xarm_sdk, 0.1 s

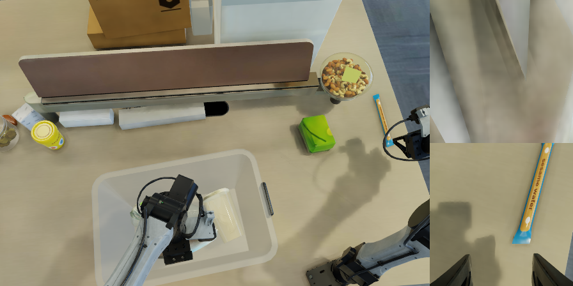R 269 -619 115, 56 1 -83, 0 -100 -1, 47. L 226 90 90, -13 2 -99, -98 15 13, 86. Camera 112 30 951, 37 -14 -92, -35 -94 0
right.set_servo_cartesian([269.1, -618.6, 114.6, -179.5, -34.3, 0.0])
right.set_gripper_position(410)
left.set_servo_cartesian([226.4, 90.3, 90.4, 172.3, 0.0, -98.7])
left.set_gripper_position(740)

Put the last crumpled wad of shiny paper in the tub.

right.set_servo_cartesian([269.2, -618.6, 114.8, -179.5, -34.4, 0.0])
right.set_gripper_position(419)
left.set_servo_cartesian([226.1, 90.1, 90.4, 172.2, -0.1, -98.7])
left.set_gripper_position(850)
